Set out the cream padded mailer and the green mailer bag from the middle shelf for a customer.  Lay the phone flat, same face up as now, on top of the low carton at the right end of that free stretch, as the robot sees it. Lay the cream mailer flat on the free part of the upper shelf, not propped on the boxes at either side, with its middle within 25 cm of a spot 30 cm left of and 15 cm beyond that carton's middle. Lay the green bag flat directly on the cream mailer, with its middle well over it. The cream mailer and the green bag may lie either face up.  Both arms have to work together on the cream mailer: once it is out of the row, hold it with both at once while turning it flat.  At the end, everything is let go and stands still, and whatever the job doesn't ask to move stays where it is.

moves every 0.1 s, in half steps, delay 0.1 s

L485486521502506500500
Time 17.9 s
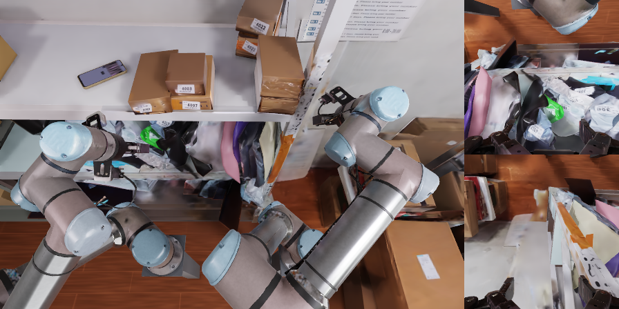C560 R588664381500586550400503496088 L423667352502588548400501502088

L470472543502512498500
L457458564504518498500
L444448581504522498500
L425432607508530496500
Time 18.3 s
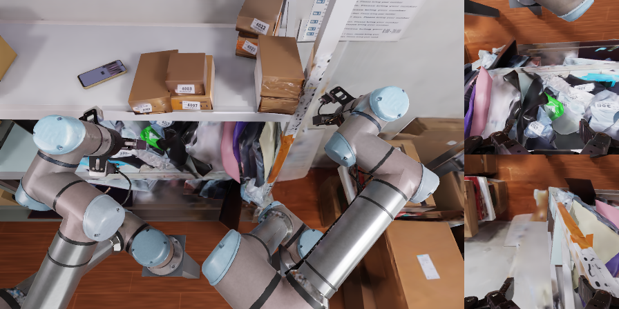C560 R588664381500586550400503496088 L421664356504588547400501506088

L410420626510536496500
L395416643510542496500
L385416653512548495500
L374430658514554495500
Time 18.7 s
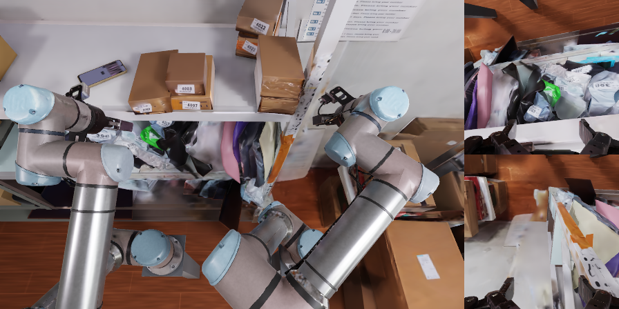C560 R588664381500586550400503496088 L412656370512587548402503521088

L371444658514560495500
L367458658516564493500
L367470656516568493500
L367478652516570493500
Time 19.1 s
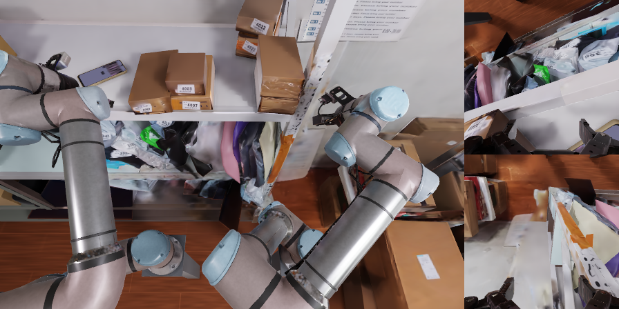C560 R588664381500586550400503496088 L398648389526584548410503544088

L367482652516570493500
L369484650516570493500
L369484650516570491500
L401490613512554493500
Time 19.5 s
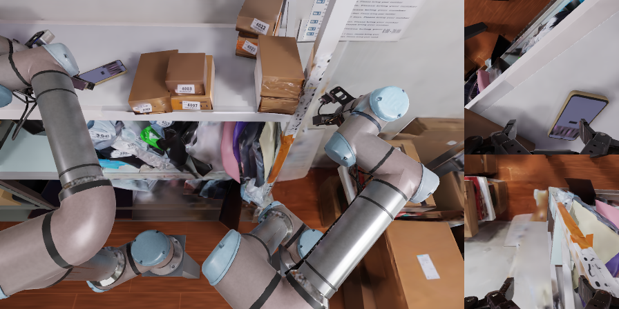C560 R588664381500586550400503496088 L382645407542580543427502568088

L432496577508536494500
L460500542506520496500
L481502521502510498500
L490502510
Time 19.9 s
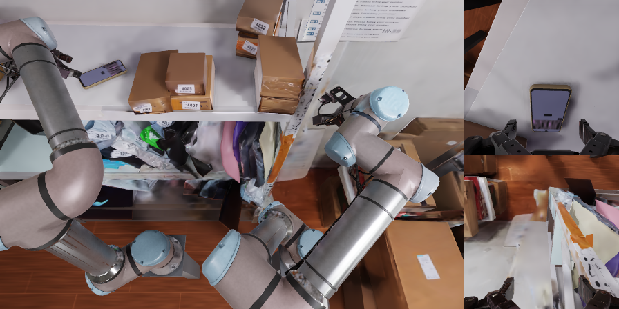C560 R588664381500586550400503496088 L372644418552577538441500580088

L496500504
hold
hold
hold
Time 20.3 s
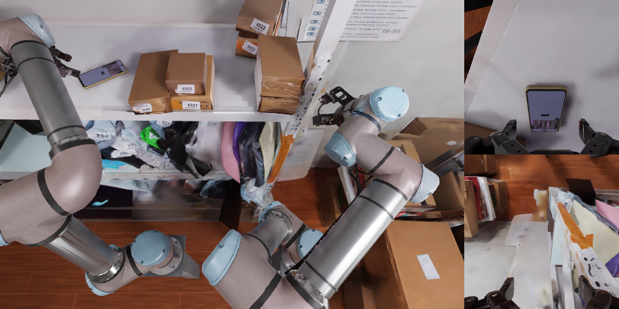C560 R588664381500586550400503496088 L371644419553577537442500582088

hold
hold
hold
hold
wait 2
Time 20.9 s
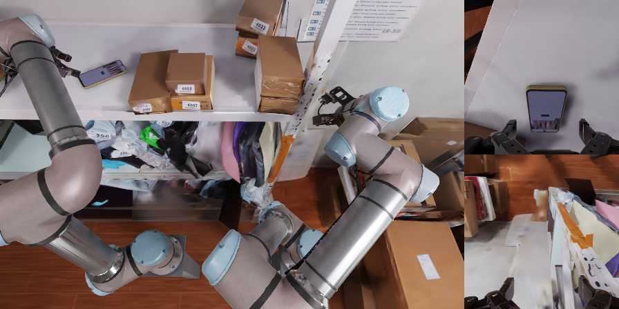C560 R588664381500586550400503496088 L371644419553577537442501581088

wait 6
L515524513
L533546526
L546566534
L556576541
L550570536
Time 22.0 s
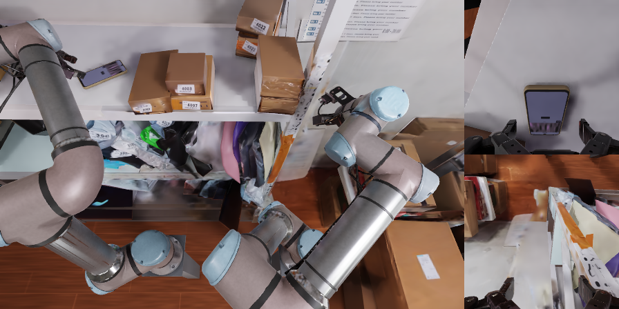C560 R588664381500586550400503496088 L375648422552577537442500581088

L543558530
L535548524
L529540519
L521530513500500500460
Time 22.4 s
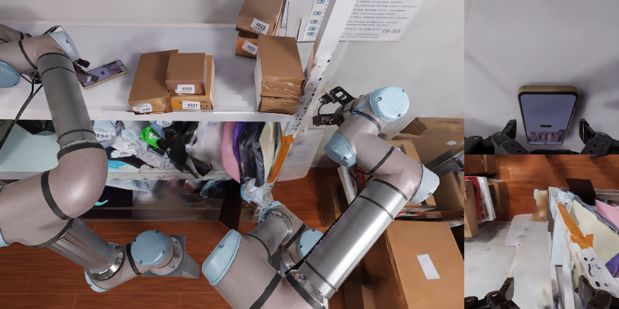C560 R588664381500586550400503496088 L380656426552577537442500581088

L514520509500500500460
L508512504500500500460
L504506502
L502502500500500500460
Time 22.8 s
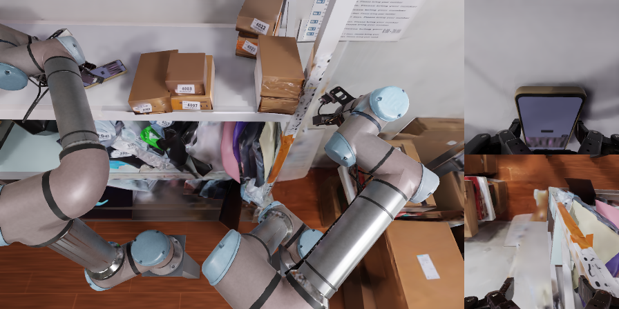C560 R588664381500586550400503496088 L382659427552577537442500582077

L500502500500500500460
L500502500500500500460
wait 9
L504468490
L509432480
L515398471
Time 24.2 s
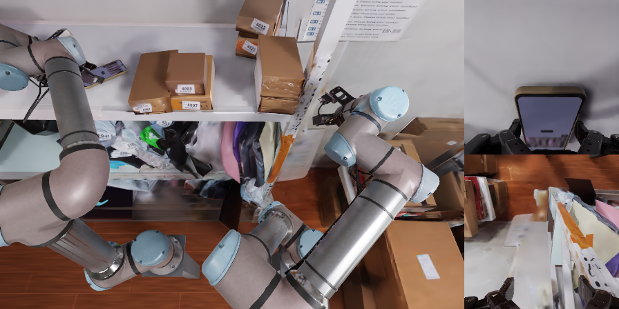C560 R588664381500586550400503496088 L382658427552577537442500582077

L518372465
L530364459500492500490
L542364456500486498490
L566390455500470498490
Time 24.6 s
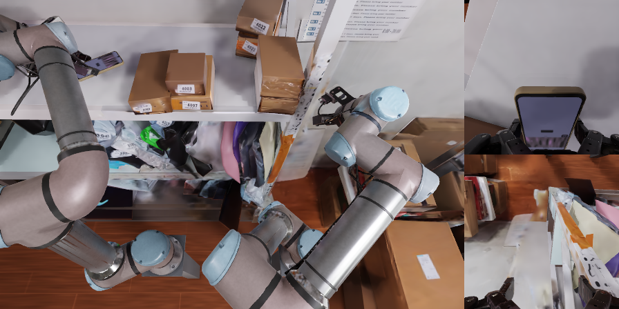C560 R588664381500586550400503496088 L385645423552577537441500581077

L588416456498456496490
L606448461498444496490
L616472463498438494490
L620486466498434494490
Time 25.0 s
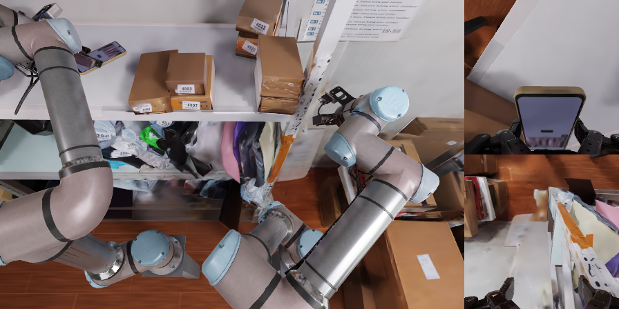C560 R588664381500586550400503496088 L394634418546577545429502571077

L620494468498432492490
L620498468498432492490
L620500468498430492490
L620500468498430492490
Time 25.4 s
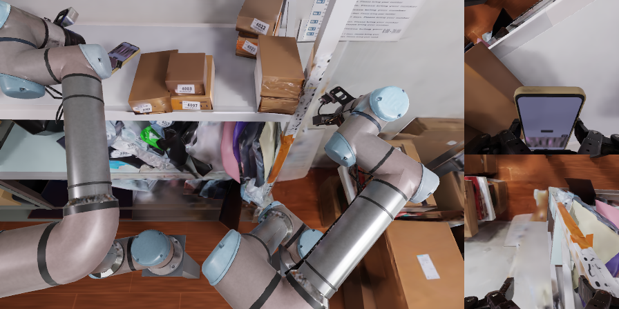C560 R588664381500586550400503496088 L409633414534577555413504548077

L620500468498430492490
L620500470500430492490
L620500470500430492490
L597514474500444494490
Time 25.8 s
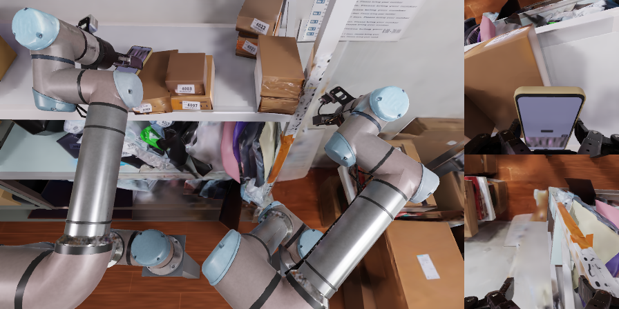C560 R588664381500586550400503496088 L424633410519577561403507521077

L575528479500456496490
L547542486500472496490
L526552491500484498490
L514542495500492498490
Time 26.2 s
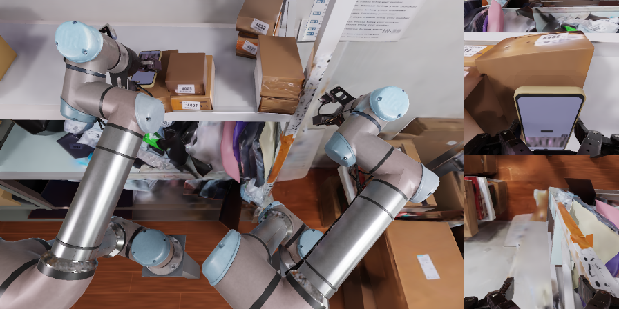C560 R588664381500586550400503496088 L434636408508577564400509501077

L506528498
L502516498
L500508500
hold
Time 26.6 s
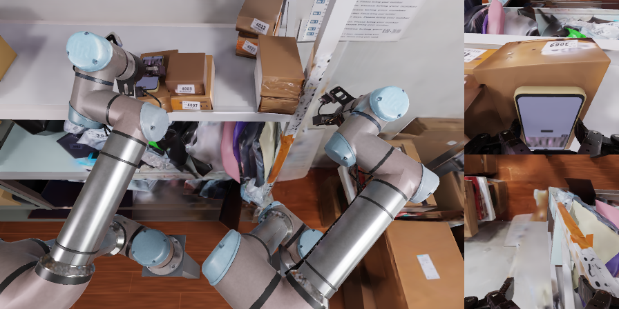C560 R588664381500586550400503496088 L435640407507577564400510499077

hold
hold
hold
hold
L500500500500498500514
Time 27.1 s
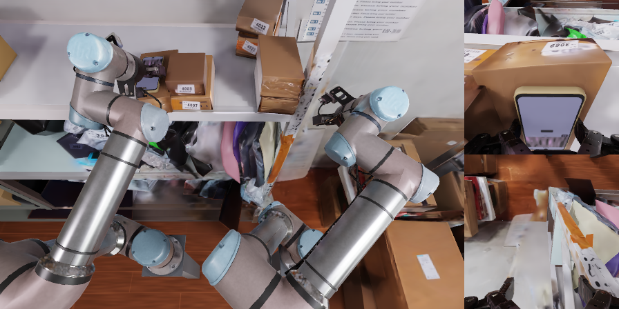C560 R588664381500586550400503496088 L435641407507576564401510499077

L500500500500498500511
L500500500500500500511
L502500500500500502511
L502500500500500502511
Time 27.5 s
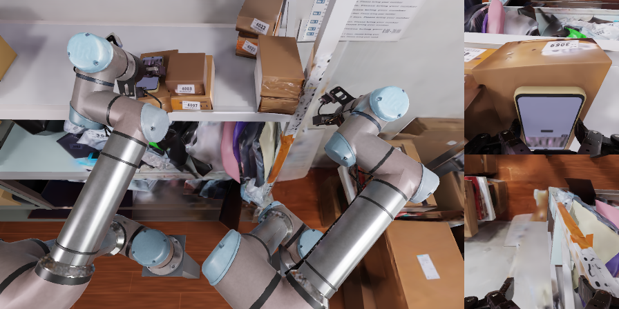C560 R588664381500586550400503496088 L435640407507576564401510498082

hold
hold
hold
hold
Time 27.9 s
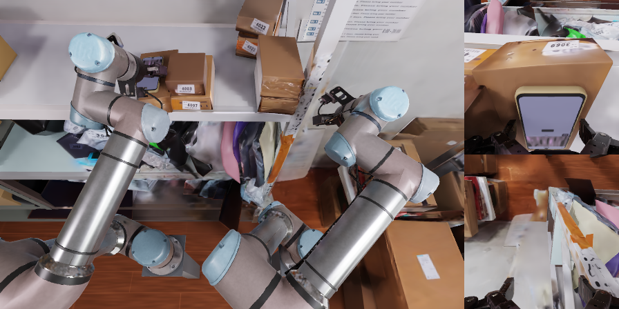C560 R588664381500586550400503496088 L435641408506576564400509498087

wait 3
L497468472
L495434444
L492404420
L489386401
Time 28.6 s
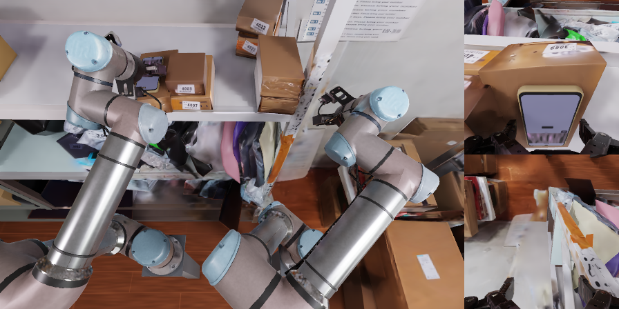C560 R588664381500586550400503496088 L435637405506576564400509498087

L492408422
L493436444
L495464468
L497482484
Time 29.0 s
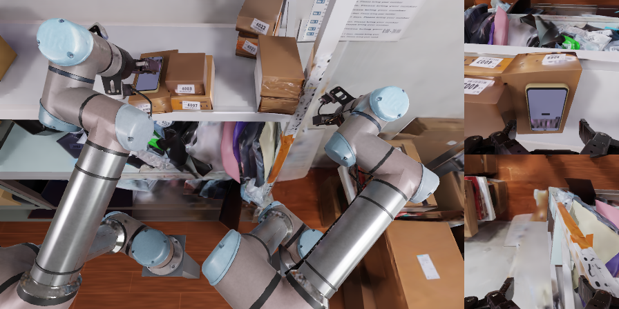C560 R588664381500586550400503496088 L434626395506576564400509498087

L498492492
L500498496
hold
hold
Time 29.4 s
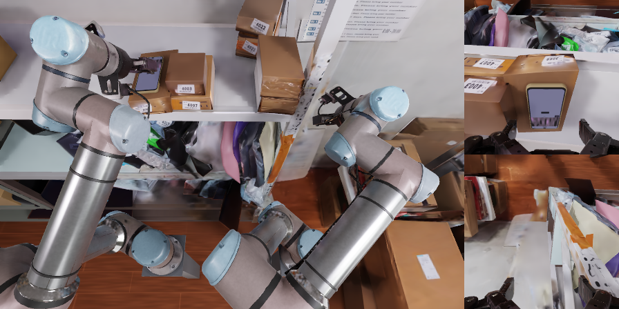C560 R588664381500586550400503496088 L434624394506576564400509498087

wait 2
R486516455490504502500 L527528473488502501500
R474534411482506503500 L555552444478504503500
R452550376478510503500 L580576416466506504500
R435564355476512505500 L597592396460506506500
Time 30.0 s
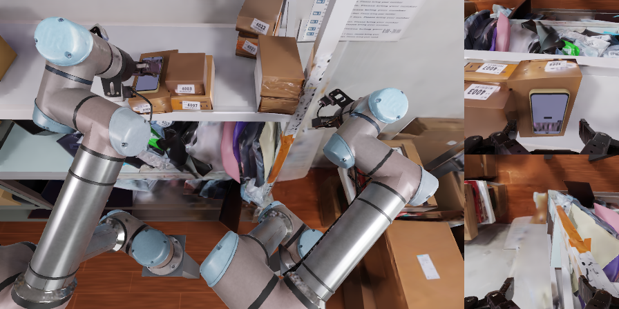C560 R586666377500588548400502497088 L437627391506579561400509498087

R400568373490512504500 L603598387456508508500
R373568396504512502500 L608602381453508510500
R347566435522510501500 L608604379453508510500
R329562466536508500500 L610604377451508510500
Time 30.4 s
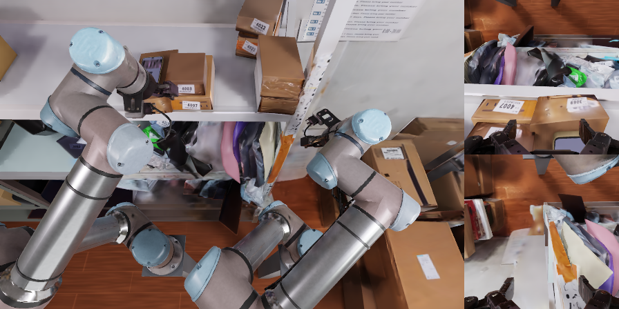C560 R575673362501590543400501502088 L450638378506589546400506500087

R338560504544506498500 L610604377451508510500
R348560531548504498500 L610604375451508510500
R369558556550502498500 L610604377451508510500
R384558573548502496500 L612604377451506510500
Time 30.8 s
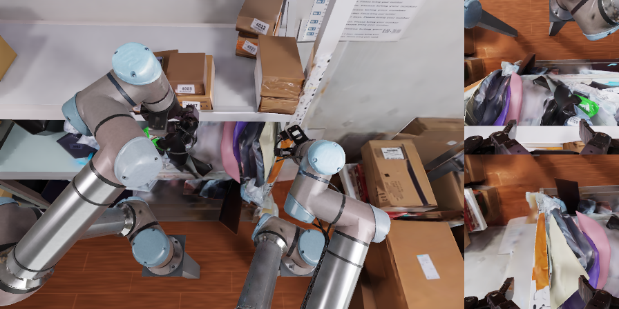C560 R557681361504582556400502505088 L463651363504596527400503503087

R415546560536500498500 L584578406464504508500
R442532541524500499500 L557554435476502505500
R467520520514500501500 L532530461486502503500
R484510509506500500500 L515516481492502502500
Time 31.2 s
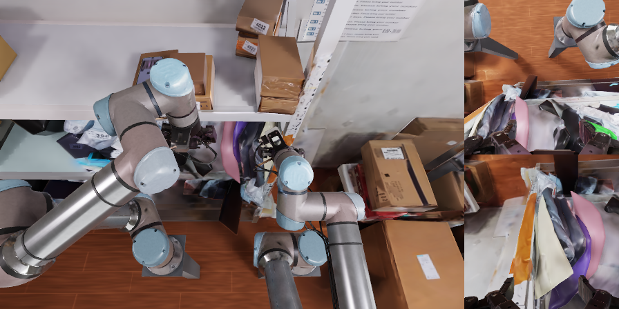C560 R546687368506572569400503505088 L474661351501599511400500505087

R492506504 L506508490
R496504502 L504504496
hold
hold
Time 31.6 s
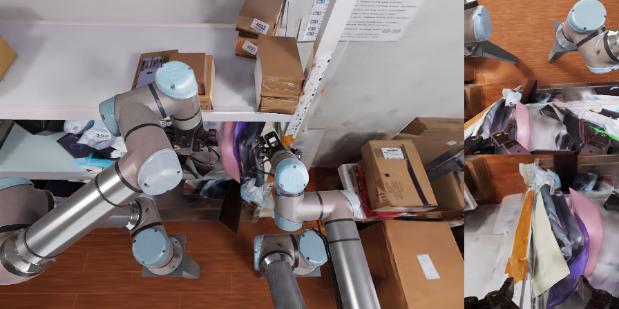C560 R544687369505571571400502505088 L475662350501600509400500505087

hold
hold
hold
hold
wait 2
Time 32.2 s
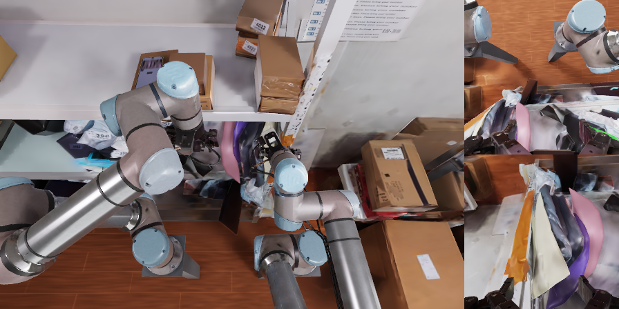C560 R544688369506571570400502505088 L475662350500600508400500506087

hold
hold
hold
hold
hold
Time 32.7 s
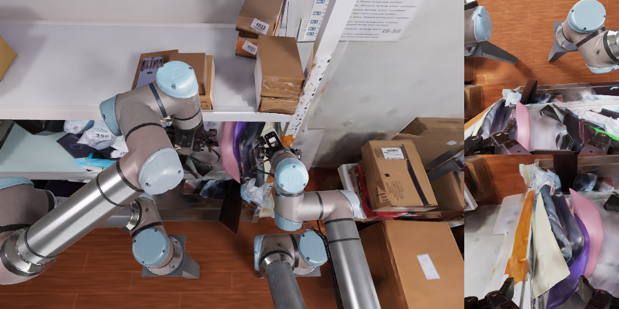C560 R544688369505571570400502505088 L475662350500600508400500506087

hold
R503526526
R506554552
R508582576
R510602593
R508592582
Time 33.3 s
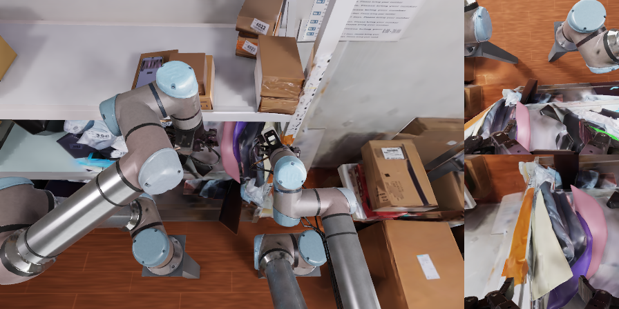C560 R545692374505571571400502505088 L475662350500600508400500506087

R507578568
R506562552
R504550542
R503536530500500500460
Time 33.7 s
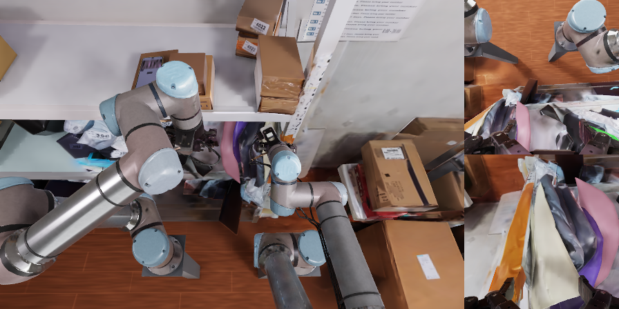C560 R546701383505571571400502505088 L475662350501600508400500506087

R501526518500500500460
R502516510500500500460
R502510504
R500508502498500500460
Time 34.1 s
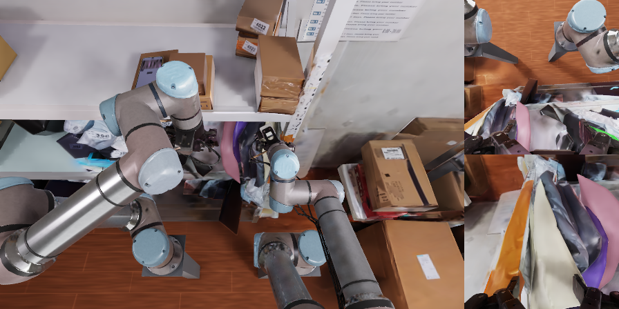C560 R546704386505570571400502505067 L475662350501600508400500506087

R500506500498500500460
R500508498498500500460
R500506498498500500460
R500504498498500500460
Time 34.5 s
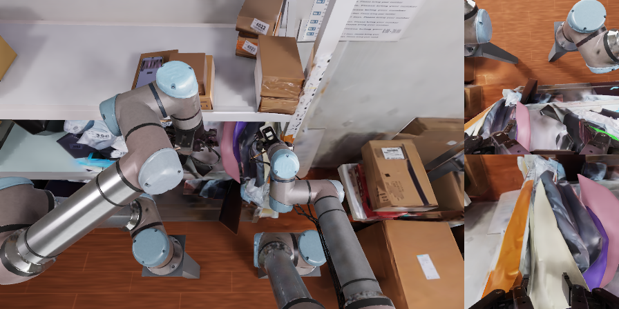C560 R546705387505570571400502505047 L475662350501600508400500506087

R500504498500500500460
R500504498500500500460
R500504498
hold
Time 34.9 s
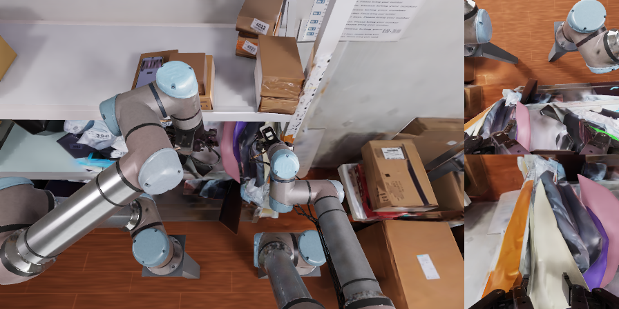C560 R546705387505570571400502505047 L475662350501600508400500506087

hold
hold
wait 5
R501502480 L522506503
R500502462 L544512508
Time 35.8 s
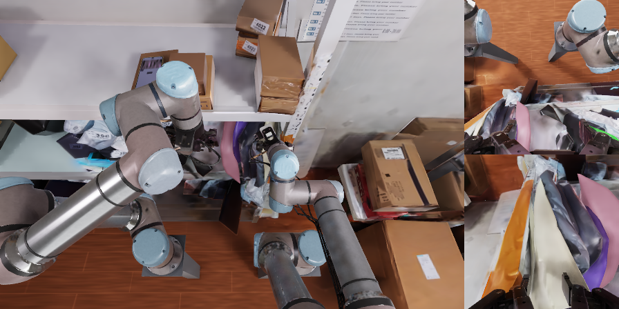C560 R546705386505570571400502505047 L475662350501600508400500506087

R499500436 L564518511
R498500418 L577520514502500498500
R495500394 L585522516
R494500376 L589522516
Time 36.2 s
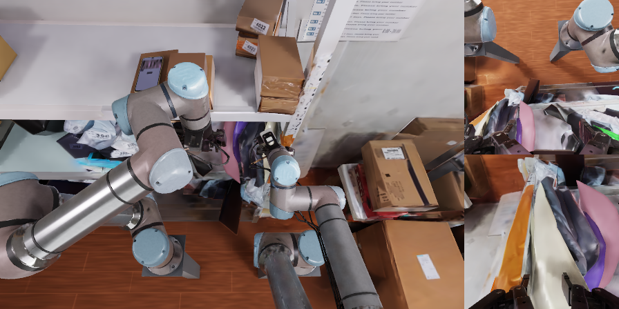C560 R546705380505570571400502505047 L482664351501600508400500506087

R492500363 L591524516
R493500356 L591524516
R493500350 L591524516
R493500348 L591524514502500498500
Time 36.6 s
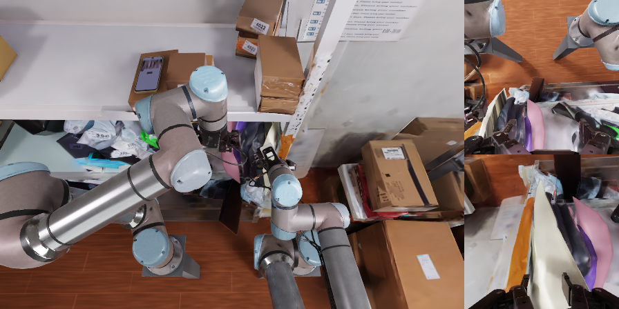C560 R545705364505570571400502505047 L492667353501600509400501506087

R493504348 L592526512
R493506348 L592528512
R495512350504500500490 L594532510
R495516354 L598534509
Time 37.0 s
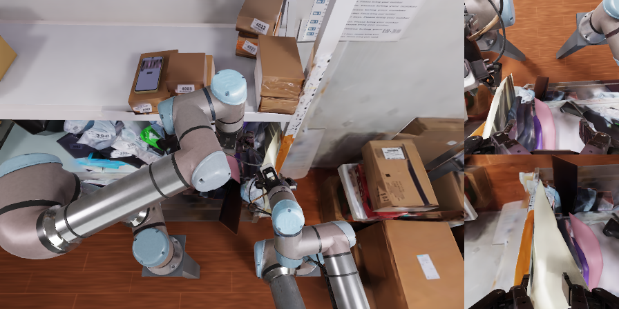C560 R544705346505570571400502505047 L503670354502600510400501506087

R497520358508500500490 L606542507
R498522362510500500490 L616548503
R498524366514500499490 L620554502
R498526370516500499490 L624560498
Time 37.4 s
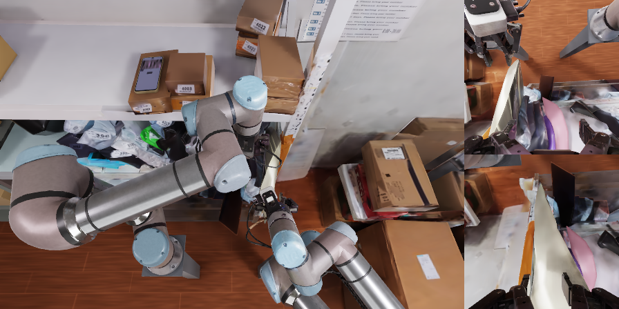C560 R543708328506570571400502506047 L516675355502600510400501506087

R496526372518498499490 L624564496
R494524372518498499490 L624566494
R495516402516498501490 L625568492
R497510428514498501490 L625568490
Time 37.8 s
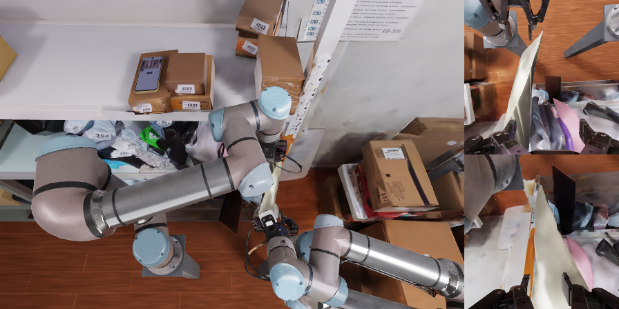C560 R542713313507567574400503507047 L530683355502600510400501506087

R500502456510498500490 L594552492
R501498476506498500490 L566536495
R500498490 L538520498
R500498496 L520510499
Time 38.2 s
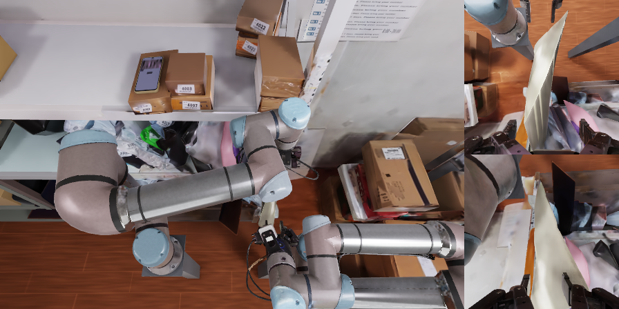C560 R542714306506563577400502506047 L542689354502600510400501506087

R500498498 L510504500
L506502500
hold
hold
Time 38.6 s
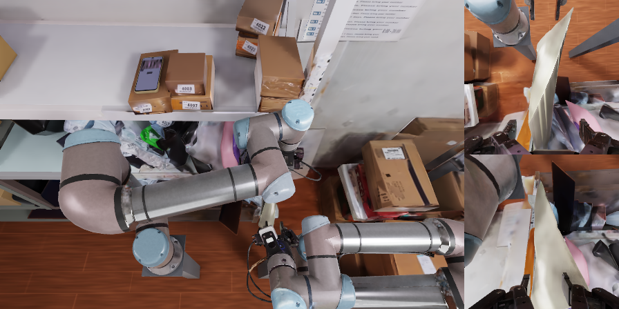C560 R542714306506563577400502506047 L544690353502600510400501506087

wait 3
L500532504
L500564506
L500592510
L499606512
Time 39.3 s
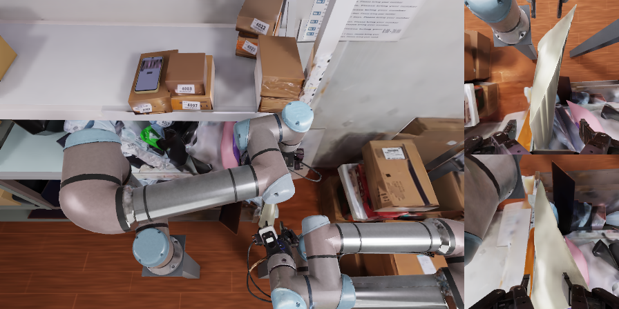C560 R542713306506563577400502506047 L545693354502599510400502506087

L500600510
L500590510
L500564506500500500460
L498542504500500498460
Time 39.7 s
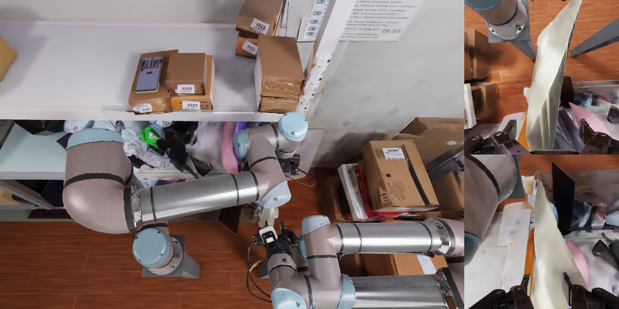C560 R542713306506563577400502506047 L545705355502599510400502506087

L498524502500500500460
L498512502
L498506500500500500460
L498504500500500500460
